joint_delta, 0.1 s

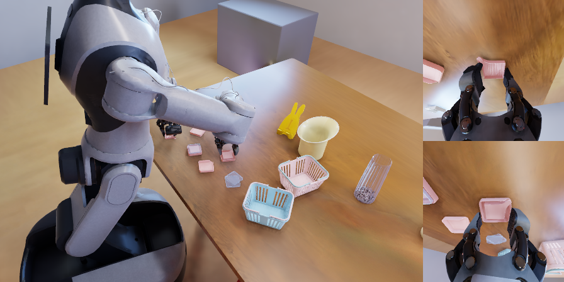R joints -15 -76 -18 -76 -22 -4 65, 361 -27 25, 0 0 -100, 98 -22 0, 54. L joints 26 -39 28 -120 58 -6 -59, 161 199 17, 0 0 -100, -99 12 0, 38. Camera -40 -909 918, 26 71 -65, 94 -35 0

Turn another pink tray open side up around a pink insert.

R500500500500500501500503 L500500500500500500500492
